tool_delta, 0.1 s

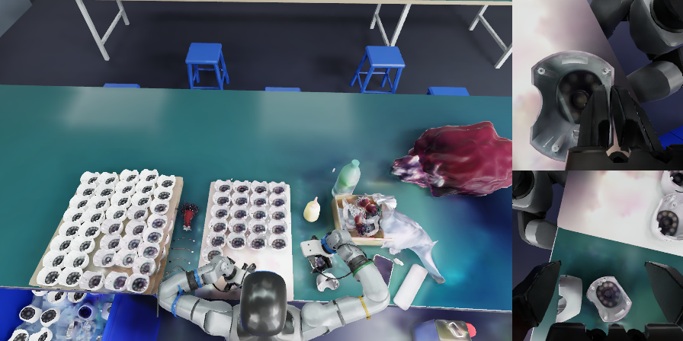R 182 1045 335, -47 87 -13, -19 4 98, 81. L -48 1128 263, 49 84 -24, -46 2 -89, 5. Camera 1184, -1 82 57, 100 1 0

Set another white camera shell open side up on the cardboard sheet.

R500500500500500500501 L497492486504501494495
